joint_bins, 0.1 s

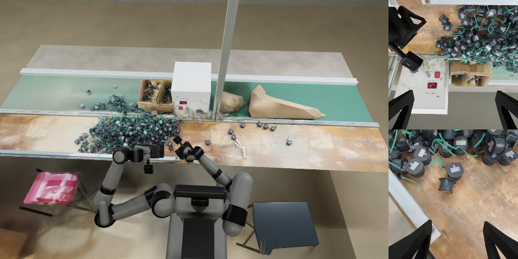R joints -4 6 -48 -119 15 73 12, 400 142 104, 46 48 -75, 74 -67 3, 56. L joints 49 80 111 -138 23 -67 -92, 278 257 347, 56 0 -83, -2 100 -1, 89. Camera -178 6 1326, 51 4 -86, 6 -100 -1

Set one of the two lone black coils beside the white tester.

129 126 127 131 124 126 127 159 128 128 128 128 128 128 128 252
